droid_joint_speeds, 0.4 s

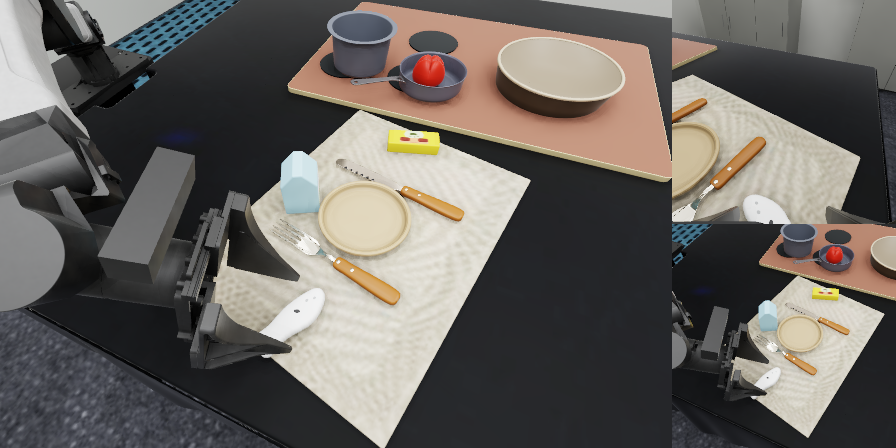R joints -38 158 139 -14 -54 -30, 596 -300 48, 88 35 -32, 38 -93 3, 74. Camera 702 -392 374, -25 53 -81, 92 40 -2

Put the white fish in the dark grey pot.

[0.00, 0.01, -0.01, 0.01, 0.00, 0.00, 0.00]
